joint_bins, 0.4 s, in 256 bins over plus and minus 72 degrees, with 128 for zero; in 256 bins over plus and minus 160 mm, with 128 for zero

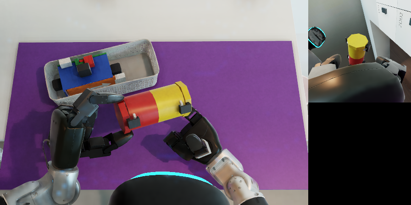R joints -7 -14 27 20 76 10 34, 261 -17 159, 10 33 94, 90 37 -22, 70, tips -33 40 137, -36 122 128, -56 41 57. L joints 5 72 -37 -44 -4 -5 64, 223 83 255, 44 -89 -10, 63 23 74, 55, tips 7 51 133, 7 116 137, 44 42 57. Camera 13 6 855, 37 4 -93, 8 -100 -1

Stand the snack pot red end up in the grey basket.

128 128 128 128 128 128 128 205 128 128 128 128 128 128 128 128 128 87 145 144 142 99 157 71 31 128 128 128 128 128 128 128 128 128
